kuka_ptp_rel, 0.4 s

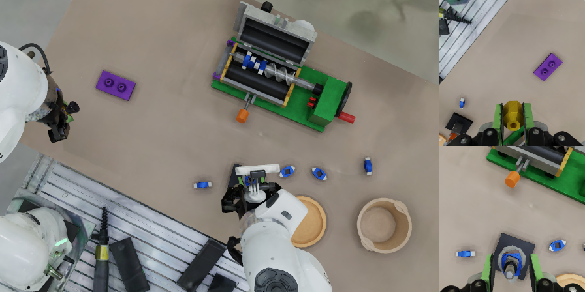R joints 49 -24 1 -148 -21 152 35, 350 -26 200, 47 28 -84, 52 -86 0, 38. L joints 0 -44 -6 -129 -5 85 -139, 303 356 344, 0 0 -100, 72 70 0, 23. Camera 275 16 1325, 10 5 -99, 44 -90 0

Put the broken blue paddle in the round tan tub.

R: PTP_REL {A1 -0.55, A2 1.87, A3 0.12, A4 0.19, A5 -0.78, A6 1.70, A7 0.61}
R: GRIP(37.4)
L: GRIP(0.0)
